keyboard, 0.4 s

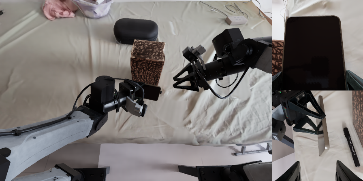R 150 369 248, -84 54 0, 23 35 91, 44. L 16 449 250, 74 41 54, -14 87 -47, 73. Camera 572, 0 87 49, 100 0 0

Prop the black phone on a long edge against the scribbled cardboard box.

L> d1 r3 x11
